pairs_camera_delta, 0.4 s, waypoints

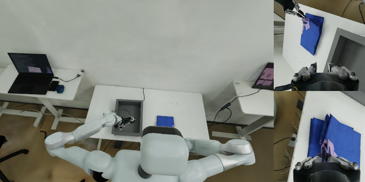R 301 413 1420, -28 8 96, -4 -100 7, 11. L -15 256 1334, 63 17 76, -70 54 46, 31. Camera 1452, 2 -56 -83

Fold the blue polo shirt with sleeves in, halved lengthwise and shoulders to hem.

R: position x=+7 y=+11 z=+2 rotation rx=-1.6 ry=+0.9 rz=-0.3 grip=-11 | L: position x=+0 y=+0 z=+0 grip=-1
